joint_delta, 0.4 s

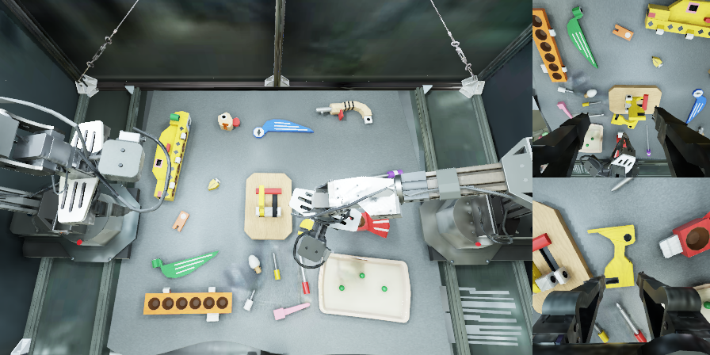R joints -1 9 17 -1 63 -67, 9 -94 86, 3 1 -100, -38 -92 -2, 35. L joints -1 -38 18 1 92 -2, 3 272 314, 0 -30 -95, 100 0 0, 59. Camera -146 29 828, 32 1 -95, 1 -100 0

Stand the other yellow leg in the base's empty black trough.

R474549534499430478499 L500500500500500500501
